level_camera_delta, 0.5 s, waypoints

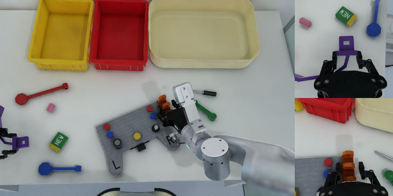R 90 806 288, -34 61 71, 91 2 42, 39. L -353 799 174, 69 71 12, 17 0 -98, 40. Camera 857, 3 93 37, 100 -3 0

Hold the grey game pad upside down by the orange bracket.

R497504504500500501461 L500500500500500500460
